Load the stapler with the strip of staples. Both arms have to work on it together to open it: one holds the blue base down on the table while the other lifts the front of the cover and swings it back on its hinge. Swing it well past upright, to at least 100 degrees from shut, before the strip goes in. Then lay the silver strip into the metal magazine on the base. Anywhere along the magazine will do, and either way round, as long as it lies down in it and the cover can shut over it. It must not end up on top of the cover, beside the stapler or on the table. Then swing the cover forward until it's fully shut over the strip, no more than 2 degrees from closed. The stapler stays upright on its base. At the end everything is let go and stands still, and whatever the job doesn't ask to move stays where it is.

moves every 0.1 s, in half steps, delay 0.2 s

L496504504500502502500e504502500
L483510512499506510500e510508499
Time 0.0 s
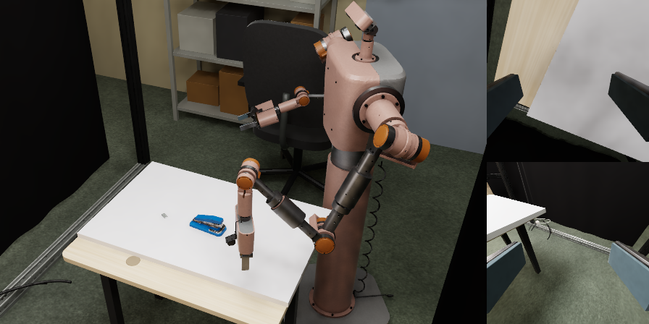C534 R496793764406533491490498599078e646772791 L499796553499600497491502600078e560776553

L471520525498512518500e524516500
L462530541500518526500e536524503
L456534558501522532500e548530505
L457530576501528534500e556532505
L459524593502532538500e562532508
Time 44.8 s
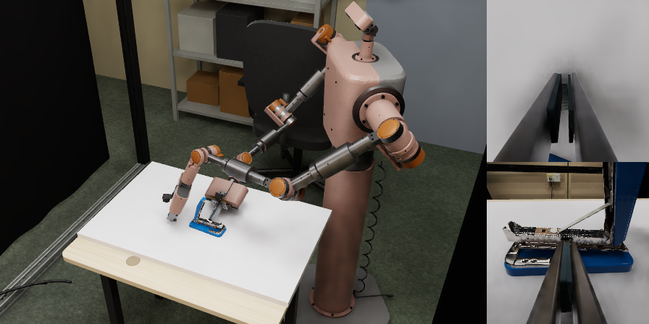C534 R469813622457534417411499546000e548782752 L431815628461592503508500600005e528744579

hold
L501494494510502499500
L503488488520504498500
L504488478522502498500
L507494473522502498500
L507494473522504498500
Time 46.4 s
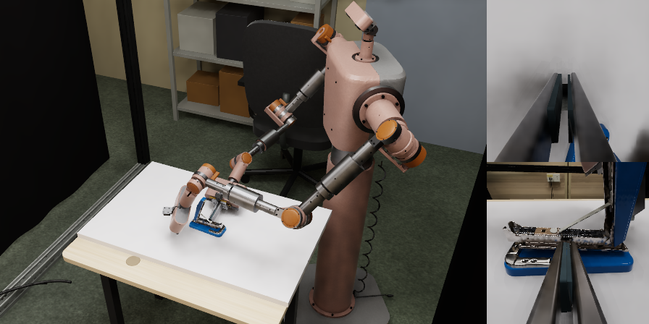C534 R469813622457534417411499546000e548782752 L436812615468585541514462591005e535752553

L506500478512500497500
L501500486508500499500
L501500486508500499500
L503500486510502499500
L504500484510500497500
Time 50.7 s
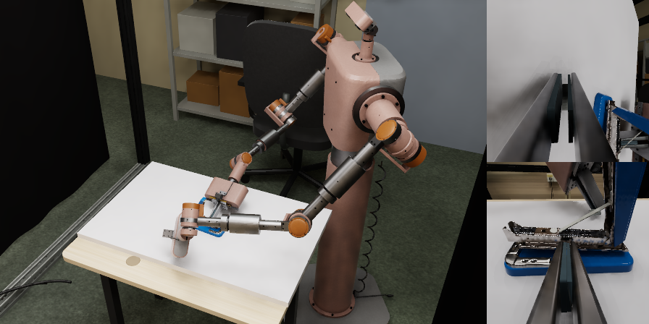C534 R469813622457534417411499546000e548782752 L440815602476568569515433572005e539753545

L500504500
L500504500
L500500500
hold
hold
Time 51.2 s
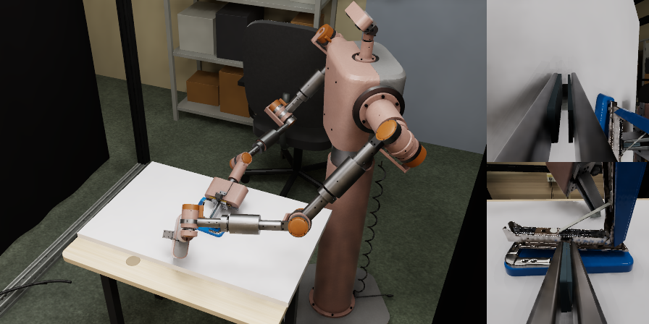C534 R469813622457534417411499546000e548782752 L440816602476568569515432572005e539753546

hold
L500502500
L500504500
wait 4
L500500500500500500505
L500500500500500500505
hold
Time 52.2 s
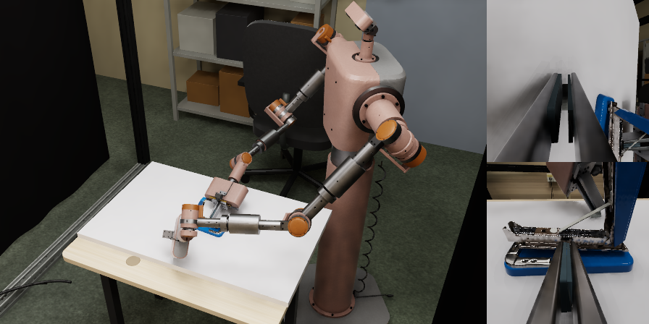C534 R469813622457534417411499546000e548782752 L440816602476568569515432572006e538752546

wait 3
L498496496
L497492490
L497486486
L496484484
L497472486485500505528
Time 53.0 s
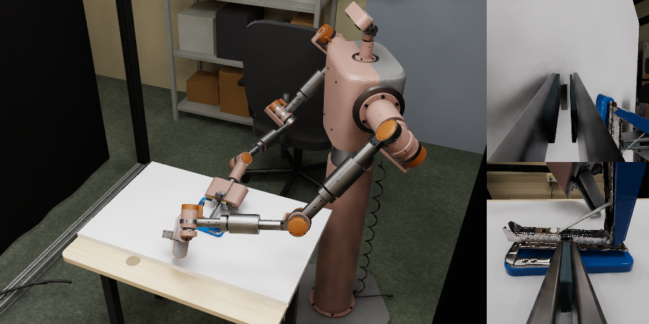C534 R469813622457534417411499546000e548782752 L439815602476568569515432572008e538752546

L497460492473500507528
L500472498481504506509
L502492500494502503500
hold
hold
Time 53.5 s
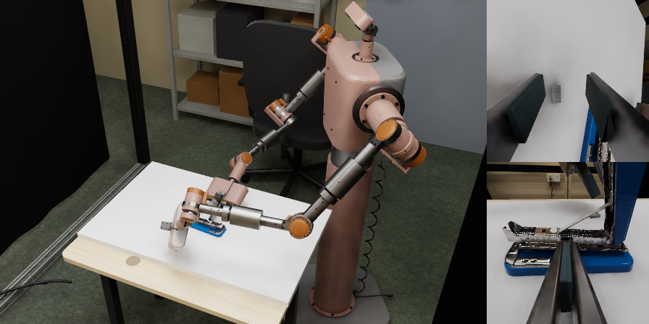C534 R469813622457534417411499546000e548782752 L438808600474575561518441579036e539751542

hold
hold
L502466500489504505520
L506434501479510510520
L513420507476512516500
